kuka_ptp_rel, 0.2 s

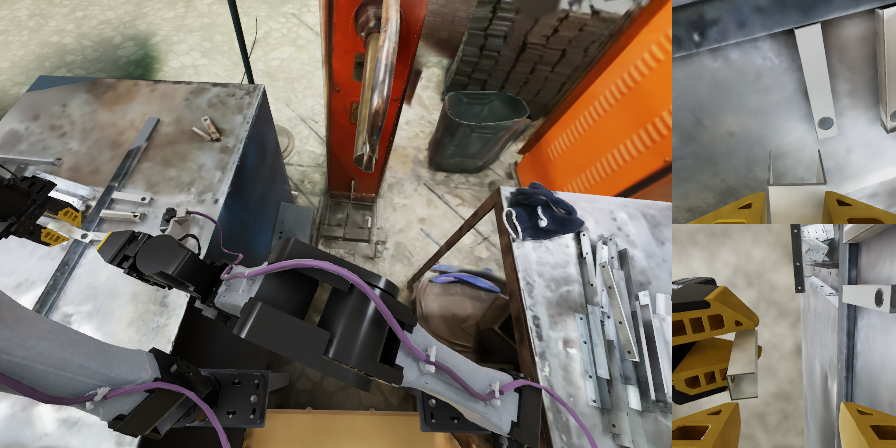R joints 70 146 91 49 -2 91, 224 400 80, 30 95 -9, -5 -8 -100, 40. L joints 47 112 94 -75 3 -25, 251 485 106, 0 -7 -100, 95 -31 2, 18. Camera 48 7 539, 45 2 -89, 2 -100 -1

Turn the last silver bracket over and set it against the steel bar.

R: PTP_REL {A1 -0.67, A2 -1.24, A3 -3.86, A4 2.91, A5 -1.22, A6 -0.66}
R: GRIP(47.3)
L: PTP_REL {A1 1.07, A2 -1.07, A3 -5.26, A4 4.67, A5 -0.83, A6 -4.09}
L: GRIP(11.8)
